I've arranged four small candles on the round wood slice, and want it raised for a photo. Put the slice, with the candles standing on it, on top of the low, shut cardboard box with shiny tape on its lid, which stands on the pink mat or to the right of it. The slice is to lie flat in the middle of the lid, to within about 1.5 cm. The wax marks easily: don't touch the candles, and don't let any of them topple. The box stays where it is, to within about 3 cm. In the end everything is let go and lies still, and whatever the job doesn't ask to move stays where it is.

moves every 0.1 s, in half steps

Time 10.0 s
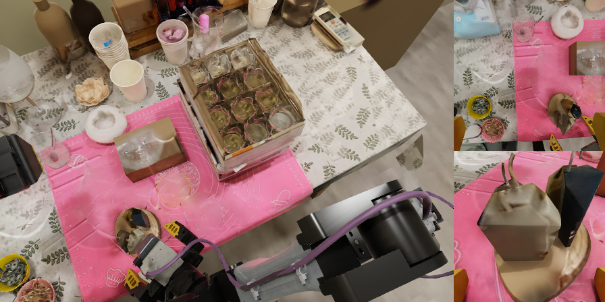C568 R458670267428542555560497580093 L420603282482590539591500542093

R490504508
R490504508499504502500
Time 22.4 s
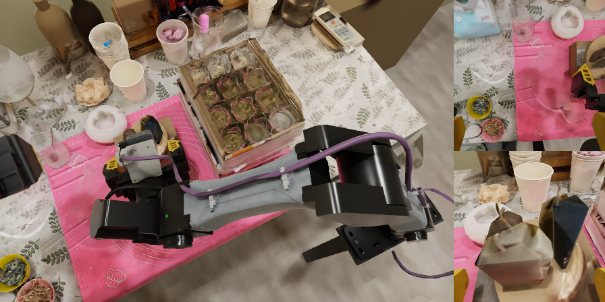C568 R456650310468537587594502534092 L420603282482590539591500542093

R515412434501478506500
R516430444503480502500
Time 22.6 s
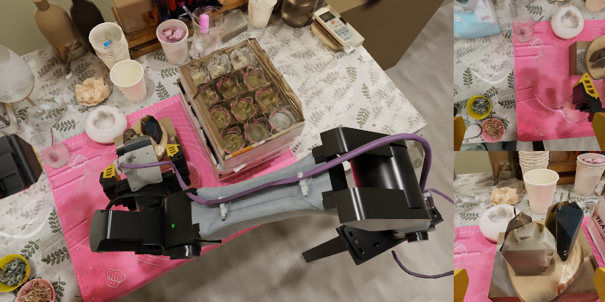C568 R456646307464537586593502537092 L420603282482590539591500542093

R515444456503484499500
R514454466503486499500
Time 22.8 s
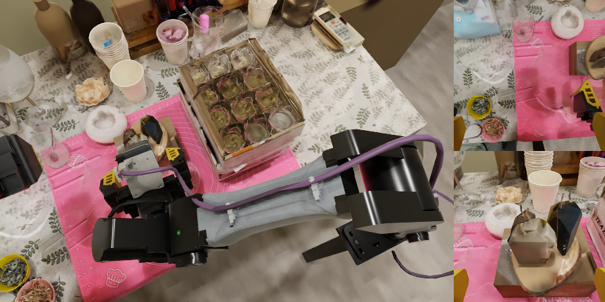C568 R457644303461536585591501541092 L420603282482590539591500542093

R511464478502490501500
R512472484501492498500
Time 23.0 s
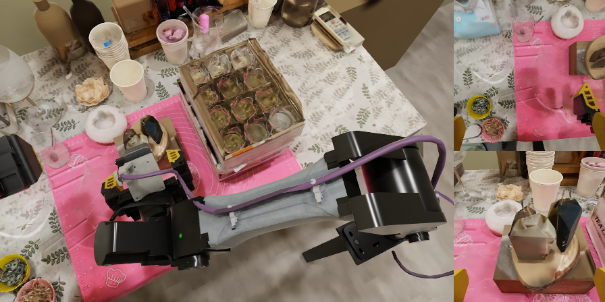C568 R457645302461537585591498542092 L420603282482590539591500542093

R508474486500494500500
R507476488
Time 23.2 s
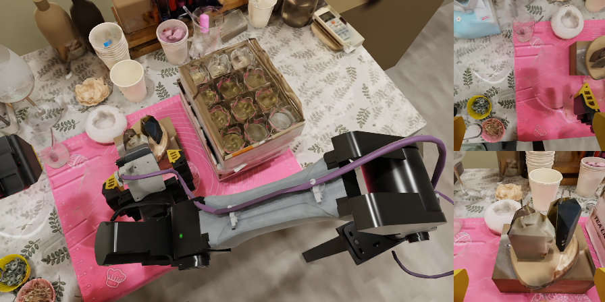C568 R458645302461537585591497542092 L420603282482590539591500542093

R507480488500494500500
R507480488
R507480488
R507480488
R506480487
R506478487
R506478487
R506478487
R506478487
R506478487
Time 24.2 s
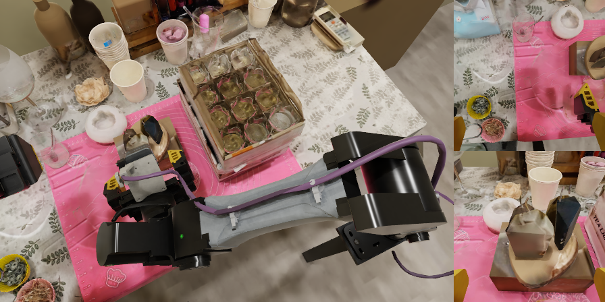C568 R458646302462537584590496543092 L420603282482590539591500542093

R505476489
R501474491
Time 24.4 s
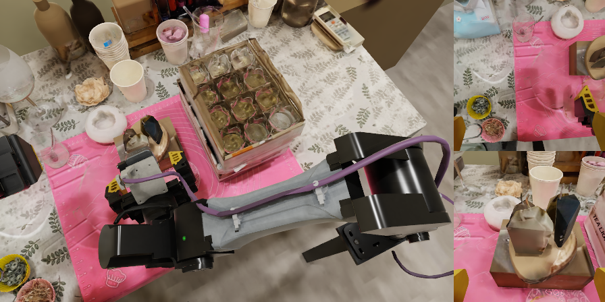C568 R458645301461537584590496544092 L420603282482590539591500542093

R500476496
R499484497
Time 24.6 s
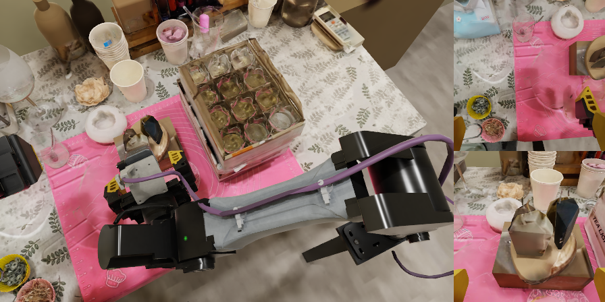C568 R458644301460537584590496544092 L420603282482590539591500542093

R498488499
R498488499
R498488499
R498488499
R498488499
R498488499
